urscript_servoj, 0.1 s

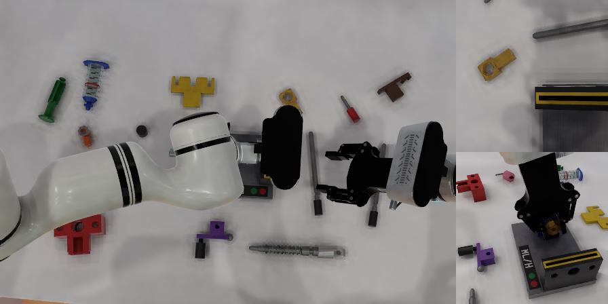R joints 21 108 -79 -67 -113 -82 95, 349 -136 78, 18 66 -73, 97 -25 0, 45. L joints -70 -111 141 64 130 69 198, 378 27 51, 25 -2 -97, -97 1 -25, 22. Camera 158 9 917, 25 1 -97, 4 -100 0
servoj([0.3578, 1.8870, -1.3866, -1.1767, -1.9745, -1.4280, 1.6635]) # right
rq_move(73) # right
servoj([-1.2146, -1.9318, 2.4558, 1.1120, 2.2662, 1.2079, 3.4593]) # left
rq_move(167) # left

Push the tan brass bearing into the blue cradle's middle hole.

rq_move(76) # right
servoj([-1.1975, -1.9126, 2.4614, 1.1362, 2.2667, 1.2097, 3.4590]) # left
rq_move(180) # left
